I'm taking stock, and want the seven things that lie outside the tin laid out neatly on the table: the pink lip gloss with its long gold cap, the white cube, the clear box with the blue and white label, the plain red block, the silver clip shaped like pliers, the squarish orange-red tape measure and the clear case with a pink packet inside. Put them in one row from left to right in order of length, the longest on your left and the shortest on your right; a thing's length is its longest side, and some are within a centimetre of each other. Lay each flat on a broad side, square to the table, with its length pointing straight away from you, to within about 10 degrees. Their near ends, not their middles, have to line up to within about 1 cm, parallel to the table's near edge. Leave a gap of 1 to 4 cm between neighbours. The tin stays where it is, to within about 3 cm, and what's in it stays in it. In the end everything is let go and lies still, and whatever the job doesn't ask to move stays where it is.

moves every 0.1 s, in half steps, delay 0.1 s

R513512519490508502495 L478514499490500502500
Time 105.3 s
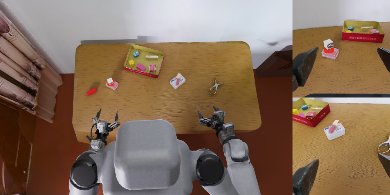C573 R579801331474558577595501532089e602736184 L451798327518525595598498481088e427747171

R524524537480514505495 L456528498478500503500
R533530567474522505489 L426540499468502505500
R544538582470530507491e606548629 L408548500460502508500e427504529
R544536596470532505486e642490670 L410540504464500512500
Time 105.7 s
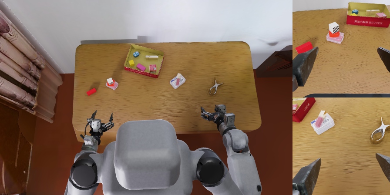C573 R586808338482570569598510515081e610745196 L440807326518544588598496482088e421747173

R552550590466532501490 L426530505470502509500
R554550592466536499485 L446524504478502505500
R554546594470538497490e577460699 L452518506484500505500
R552542598474538495491e559446700 L474510503492500502500
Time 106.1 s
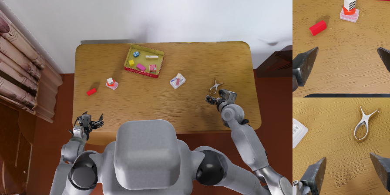C573 R596819355495585552598515484065e630747229 L427814326517562577598496482088e410749179

R566546589472540489495 L488500505e470486511
R554540584478538491500 Le470480507
R532536583484536497500e457578618 L500504498
R511530564490526500500e472536591 L502504498
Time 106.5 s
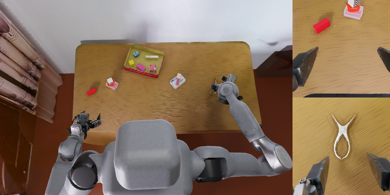C573 R608829369512593535590504457059e633750258 L424814327516563576598497482088e405748182

R518526539492518496500
R505518520496510498500 Le482488505
R496506508e497500512 Le482488505
Re504492504
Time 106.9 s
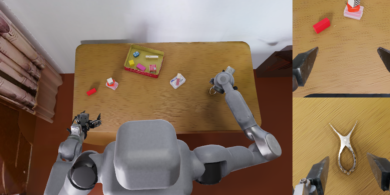C573 R609833376517594529585501447059e628756269 L424814327516563576598497482088e403747182

hold
hold
hold
R506524510
R513548519
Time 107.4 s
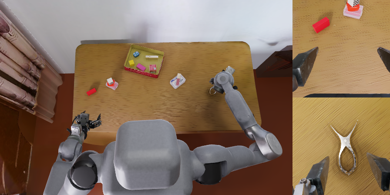C573 R610833376517594529585501447059e628755270 L425815327516564575598497481088e402746182

R513560517
R511556516e495498524
R509544514e501488524
R512534509
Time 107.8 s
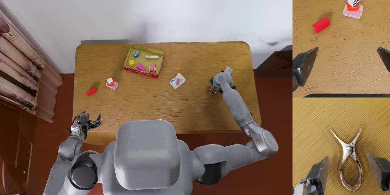C573 R612844380516594529585502447059e626758273 L425815327516564575598497481088e402746182

R508524508
R502522504
R502516504e503488514
R502514504e507482514
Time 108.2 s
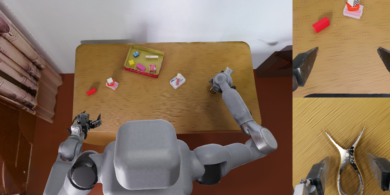C573 R613849382517594529584502446059e626757275 L425815327516564575598497481088e402746182

R506506502500500498460
R502502500500500498460
R500500500500500500460
R500498500500500500477
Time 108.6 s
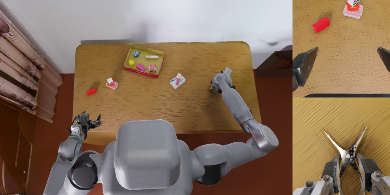C573 R613850382517594529584501446028e626755276 L425815327516564575598497481088e402746182

R500498500500500500483
R500498500500500500483
R500500502500500500483
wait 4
R498476500500498502490
R496454500500496504490
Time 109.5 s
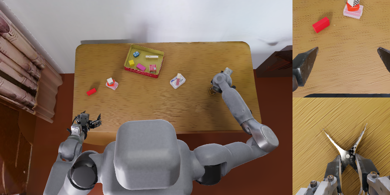C573 R613850382517594528584501446025e627755276 L425815327516564575598497481088e402746182

R464436498500494510490
R428432493501490516490
R391448489501484520490e514474499
R379464483501482520490e508484502
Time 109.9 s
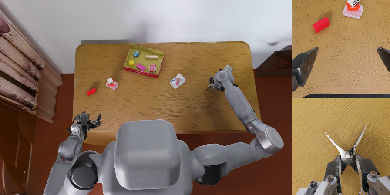C573 R603839380506596528587509451025e629751275 L425815327516564575598497481088e402746182

R373478480501482518490
R369482478503482518490
R363484476503482516490
R363484474501482514490
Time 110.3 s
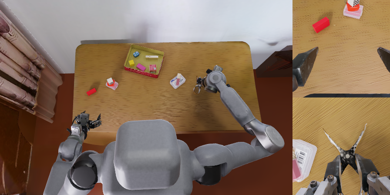C573 R578834377491595529590520462025e629751276 L425815327516564575598497481088e402746182

R361482474503482514490
R363480478505484512490
R365482478504484508490
R361480478504484506490e460532544
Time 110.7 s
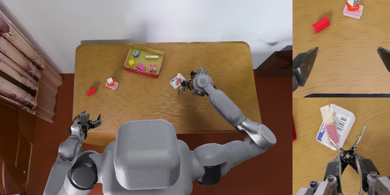C573 R552831372480594529592528472025e624757280 L425815327516564575598497481088e402746182

R361480478504484504490e452530552
R363478478506484500490
R361478476506484498490
R357478474504484498490
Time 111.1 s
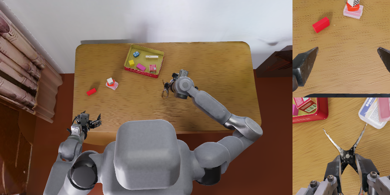C573 R526827368478593530594529482025e613765290 L425815327516564575598497481088e402746182

R359480476504484496490
R361480476506486492490e403514580
R363480476506488490490e394500589
R365478480505486486490
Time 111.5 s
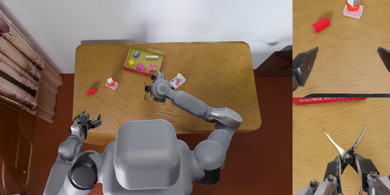C573 R499824363480593531597524491025e594769304 L425815327516564575598497481088e402746182

R365486480503486484490
R367494482505486480490e369392628
R395536491507486476490e370426586
R420576496509486474490
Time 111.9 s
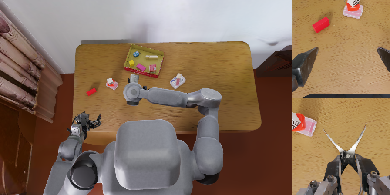C573 R472823359488594531599513500025e571760324 L425815327516564575598497481088e402746182

R462600492503494480490
R484598491499496488490
R504580498498500494490e480498501
R504564496e488492507
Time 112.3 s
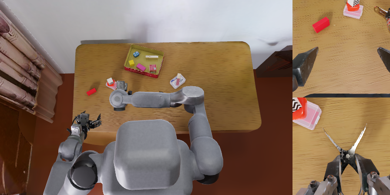C573 R464840358496594533600502505025e555759326 L425815327516564575598497481088e402746182

R504540504
R502532502
R500524498
R500520496e492492504
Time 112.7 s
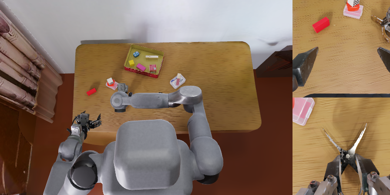C573 R465848359497594533600501504025e554758327 L425815327516564575598497481088e402746182

R500510496e494488506
hold
hold
hold
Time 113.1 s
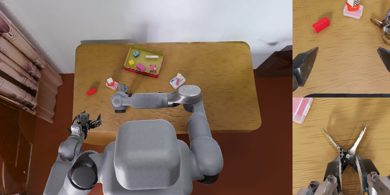C573 R465850358497594533600501504025e553757327 L425815327516564575598497481088e402746182

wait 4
R500500498500498500514
R500500498500498500513
R498500500500500500511
Re496492504
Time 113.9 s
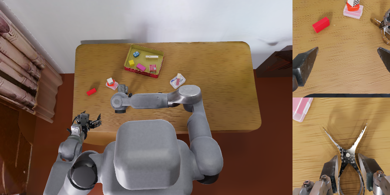C573 R465850358497594533600501505034e553757328 L425815327516564575598497481088e402746182

hold
R498496504
R498496502
R498498502
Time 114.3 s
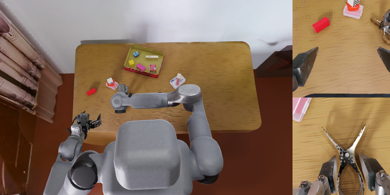C573 R465850358498594533600501505036e553756328 L425815327516564575598497481088e402746182

R498498502
R498496502
R498496502
R498498502
hold
hold
R498498502
R498498502
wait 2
R498472502502498500500
R496446502504496502500
R477422517520484509508
R463414530535472512508
R451422534538466510521
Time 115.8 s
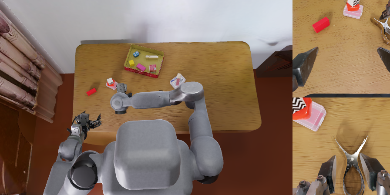C573 R461838361491590542599504513040e555752330 L425815327516564575598497481088e402746182

R444430540540466510517
R448444542538472508517
R454458538536476504509
R465482532528482503505
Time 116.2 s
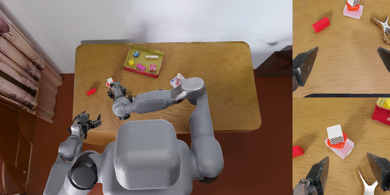C573 R450824370473574562593504535061e556747333 L425815327516564575598497481088e402746182

R475502525522488501500e495526488
R493510516512494499500e501528488
R502516496
R502504500
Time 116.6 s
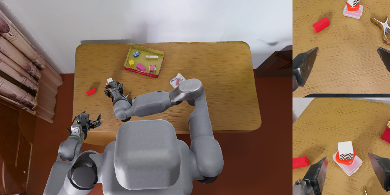C573 R445823374467564569590500543064e555748332 L425815327516564575598497481088e402746182

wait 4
R493522514498498500500
R483542529498494500500
R488548535
R489546530502498498500e491542478
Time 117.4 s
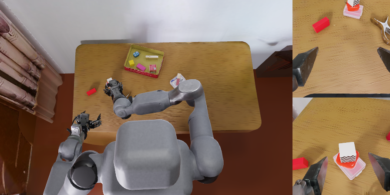C573 R443828378465565567589501545064e554750332 L425815327516564575598497481088e402746182

R489536523e495546476
R493536514
R493522512
R495516512
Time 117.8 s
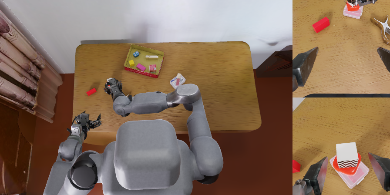C573 R441835382465565568589500546064e552756328 L425815327516564575598497481088e402746182

R494512510e497522486
R494510506e499526484
R498508500498500500460
R500504500498500500460
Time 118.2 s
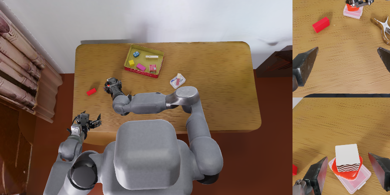C573 R440837384465565568589500546059e551759327 L425815327516564575598497481088e402746182

R500500500500500500460
R500500500500500500475
R500500500500500500481
R500500500500500500481
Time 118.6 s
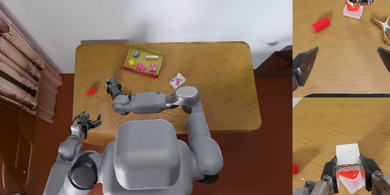C573 R440837384465565567589500546031e552759326 L425815327516564575598497481088e402746182

R500500500500500500481
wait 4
R500478500
R502458500
R532444493500504502490
R567446483500508502490e570508493
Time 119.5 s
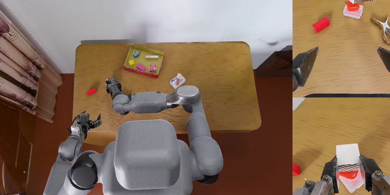C573 R441832383466565567589500546031e554758327 L425815327516564575598497481088e402746182

R597472472498510500490e593524478
R610496461496510500490
R618508459496510500490
R620508461498510500490
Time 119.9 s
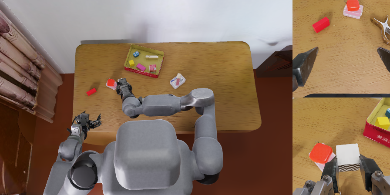C573 R461827378471566569592500539031e571760323 L425815327516564575598497481088e402746182

R620512459498510500490e602520446
R620512459498510500490e601522436
R622514457498512500490
R620510461498512500490
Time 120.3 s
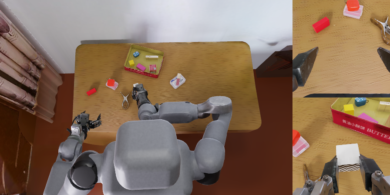C573 R485829372476566571595499532031e591762314 L425815327516564575598497481088e402746182

R620512459498512500490
R622512461500512500490e593490422
R622514457498510500490e590486412
R624514457498512500490
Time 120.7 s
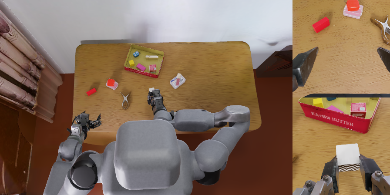C573 R510831365482566573597500524031e609758302 L425815327516564575598497481088e402746182

R622510461500512500490
R620512461500512500490
R624514459498512498490e568450417
R624512459498512498490e562446413
